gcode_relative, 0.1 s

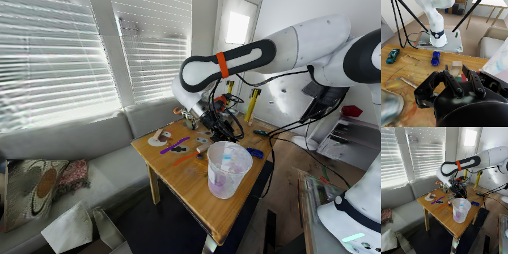R 447 108 63, -82 -2 -58, -3 100 2, 45. Camera 392 505 371, 47 -70 -54, -83 -56 1

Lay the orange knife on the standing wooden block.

G91 G1 X0.3 Y0.3 Z-0.1 A0.0 B0.0 C0.0 S43.8
